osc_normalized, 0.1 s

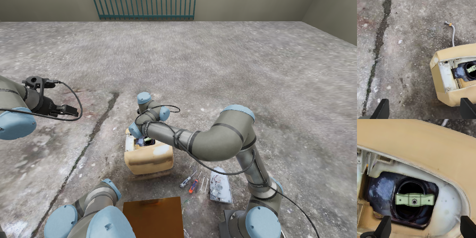R 528 139 376, 1 0 -100, 45 -89 0, 88. L 375 447 706, 46 -2 -89, 2 -100 4, 88. Camera -57 -34 1191, 66 -2 -75, 0 -100 3

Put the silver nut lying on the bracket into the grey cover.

[0.000, 0.000, 0.000, 0.000, 0.000, 0.000, -1.00, 0.000, 0.000, 0.000, 0.000, 0.000, 0.000, -1.00]
